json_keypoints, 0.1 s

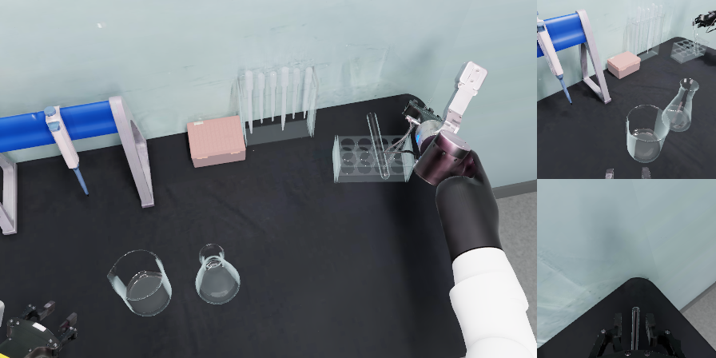R 736 -443 117, 78 -24 -58, -48 -82 -32, 29. L 394 265 187, 69 -48 -55, -57 -82 0, 35. Camera 88 -24 1103, 48 -7 -88, -15 -99 0
{"right": {"points": [642.6, -414.8, 186.3, 748.2, -422.9, 124.8, 724.8, -463.1, 109.4]}, "left": {"points": [311.5, 322.4, 252.8, 377.9, 242.2, 187.2, 409.6, 287.3, 187.3]}}

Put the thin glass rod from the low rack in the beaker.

{"right": {"points": [642.4, -416.2, 186.3, 746.1, -427.0, 123.6, 727.1, -460.2, 110.8]}, "left": {"points": [311.5, 322.5, 252.8, 377.7, 242.0, 187.1, 409.8, 287.7, 187.2]}}
